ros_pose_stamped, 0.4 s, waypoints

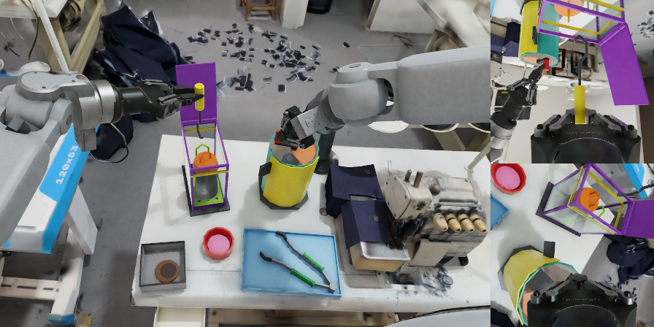R 596 37 218, 45 30 -84, 71 45 54, 0. L 603 223 345, 50 -82 -30, 85 52 0, 18. Camera 10 200 854, 62 -10 -78, -6 -99 8
right_pose: {position: {x: 0.5960, y: 0.0370, z: 0.2176}, orientation: {x: 0.460, y: 0.842, z: 0.249, w: 0.131}}
right_gripper: {position: 0.0000}
left_pose: {position: {x: 0.6029, y: 0.2229, z: 0.3445}, orientation: {x: 0.394, y: 0.702, z: -0.290, w: 0.517}}
left_gripper: {position: 0.0177}

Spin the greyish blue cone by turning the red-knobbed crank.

right_pose: {position: {x: 0.6424, y: -0.0283, z: 0.2191}, orientation: {x: 0.464, y: 0.839, z: 0.248, w: 0.136}}
left_pose: {position: {x: 0.6031, y: 0.2227, z: 0.3442}, orientation: {x: 0.394, y: 0.702, z: -0.291, w: 0.516}}
left_gripper: {position: 0.0000}
